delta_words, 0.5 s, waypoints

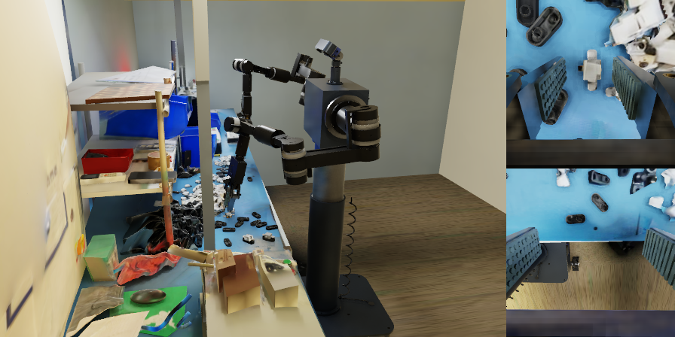R -35 624 2215, -2 100 -1, -11 1 99, 84. L -105 798 1735, -23 97 -8, -34 0 94, 43. Camera 857, 0 34 94, 100 0 0

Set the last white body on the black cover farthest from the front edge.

R right 0 L right 2 down 39 tipaway 0 open 2
